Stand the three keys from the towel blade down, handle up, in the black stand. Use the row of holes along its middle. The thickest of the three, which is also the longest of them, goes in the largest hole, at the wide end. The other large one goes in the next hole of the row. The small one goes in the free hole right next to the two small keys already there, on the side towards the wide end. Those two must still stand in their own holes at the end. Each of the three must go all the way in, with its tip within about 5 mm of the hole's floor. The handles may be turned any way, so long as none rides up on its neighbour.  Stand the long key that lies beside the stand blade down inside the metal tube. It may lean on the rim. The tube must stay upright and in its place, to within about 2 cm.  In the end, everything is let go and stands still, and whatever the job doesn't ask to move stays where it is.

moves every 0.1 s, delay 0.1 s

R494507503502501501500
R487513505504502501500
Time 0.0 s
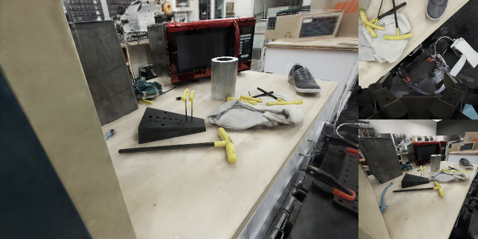C529 R610500367501600502600499504085

R476526510508505503500
R466537513512507504500
R455551518518511505500
R446561521523513506500
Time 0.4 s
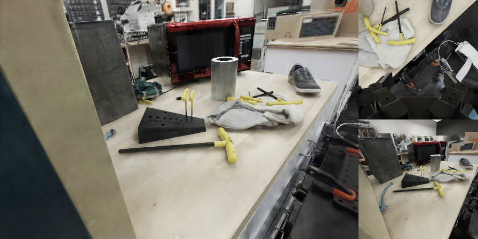C529 R604506370499599510600502500085

R440569523527515506500
R436574524529517507500
R435577524531517506500
R435578524532518506500
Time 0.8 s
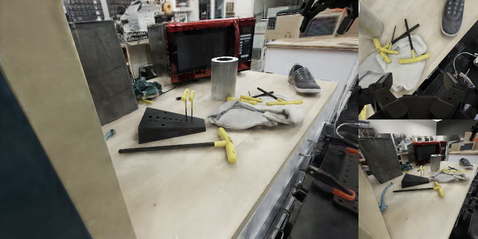C529 R590522377497594533599508488085

R437577524531518505500
R439575523531517504500
R446570521528516503500
R452565519526514502500
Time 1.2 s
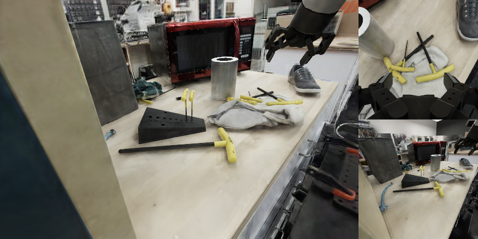C529 R573541385501581559595517476085

R462557517521512501500
R470551515517509501500
R481538510511506500500
R488525506507504500500
